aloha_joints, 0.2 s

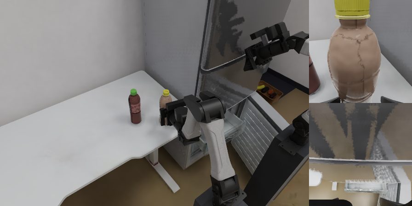R joints 0 72 71 -42 1 -1, 333 -254 300, 73 -2 -69, 0 -100 3, 74. L joints -15 130 44 75 0 0, 485 128 69, 95 -24 -18, -24 -97 0, 73. Camera -139 645 913, 60 -42 -68, -58 -82 -1
[-0.253, 2.270, 0.775, 1.306, -0.005, 0.000, 0.99, 0.000, 1.265, 1.243, -0.736, 0.019, -0.017, 1.00]

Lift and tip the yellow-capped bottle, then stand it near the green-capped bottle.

[-0.246, 2.276, 0.811, 1.304, -0.015, -0.003, 0.99, 0.000, 1.265, 1.243, -0.736, 0.019, -0.017, 1.00]
